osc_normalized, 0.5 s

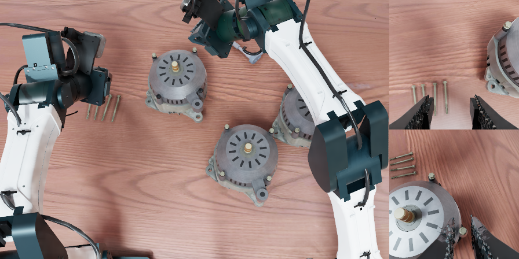R 480 73 190, 23 72 -65, 95 -31 -1, 15. L 384 267 182, 60 -16 -79, -24 -97 1, 29. Camera -3 1 921, 35 8 -93, 5 -100 -7

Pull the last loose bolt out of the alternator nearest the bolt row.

[0.008, 0.004, -0.080, 0.000, 0.000, 0.000, 0.66, -0.056, -0.366, 0.076, -0.069, -0.250, -0.170, 0.37]
